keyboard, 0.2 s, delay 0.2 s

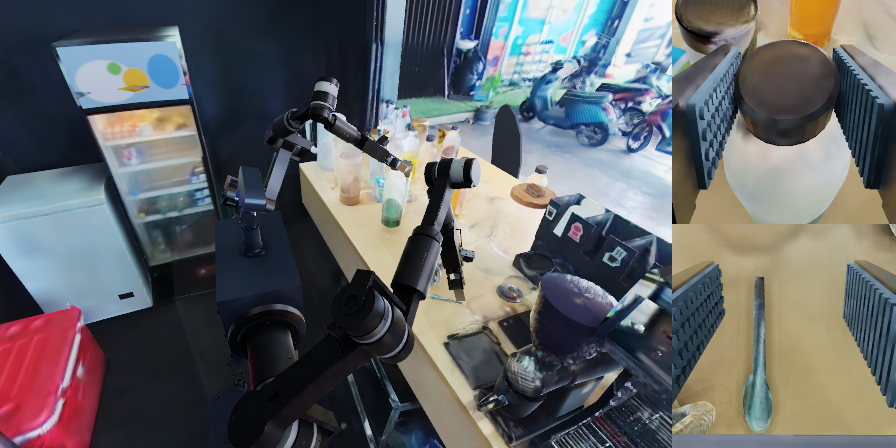R 333 685 656, 34 94 -10, -28 0 -96, 48. L 199 498 1020, 69 60 40, 50 0 -86, 36. Base. Camera 753, 0 58 81, 100 0 0

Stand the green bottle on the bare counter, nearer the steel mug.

R> a5 r2 w7 k1 l2 z3 L> d31 s41 e6 x36
